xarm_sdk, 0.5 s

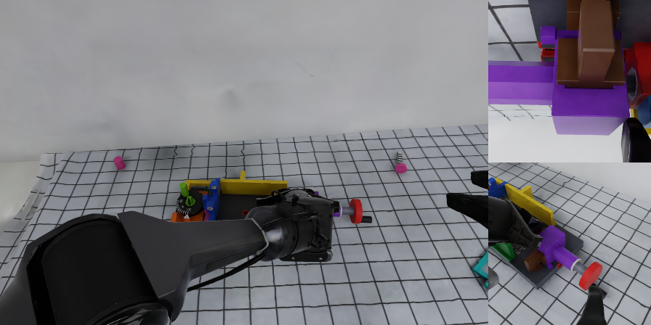R 283 -265 236, 70 50 -52, 58 -81 0, 57. L 386 -44 83, 70 -4 -71, 6 100 0, 16. Camera 24 39 577, 69 2 -72, -1 -100 -4
right.set_servo_cartesian([283.5, -265.3, 236.2, 179.9, -59.0, 35.8])
right.set_gripper_position(481)
left.set_servo_cartesian([386.0, -43.8, 82.6, 179.7, 44.8, 176.1])
left.set_gripper_position(138)

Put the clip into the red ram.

right.set_servo_cartesian([283.3, -265.3, 236.4, 179.8, -59.0, 35.9])
right.set_gripper_position(487)
left.set_servo_cartesian([388.4, -43.3, 97.6, 179.7, 44.8, 176.7])
left.set_gripper_position(130)
